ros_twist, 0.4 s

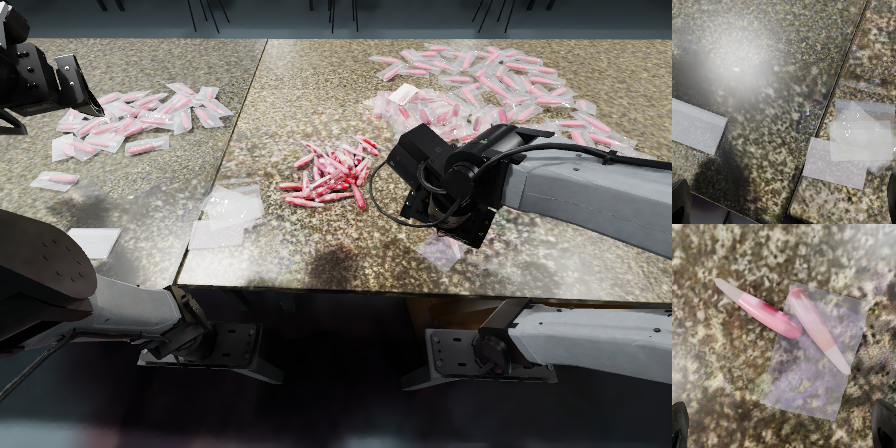R 210 -180 116, 41 -24 -88, -48 -88 2, 90. L 233 406 314, 46 19 -87, 39 -92 1, 98. Camera -90 0 548, 55 3 -83, 4 -100 -2

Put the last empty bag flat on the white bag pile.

right_twist: {linear: {x: -0.060, y: 0.006, z: 0.002}, angular: {x: 0.02, y: -0.01, z: -0.27}}
right_gripper: {position: 0.090}
left_twist: {linear: {x: 0.000, y: 0.000, z: 0.000}, angular: {x: 0.00, y: 0.00, z: 0.00}}
left_gripper: {position: 0.098}
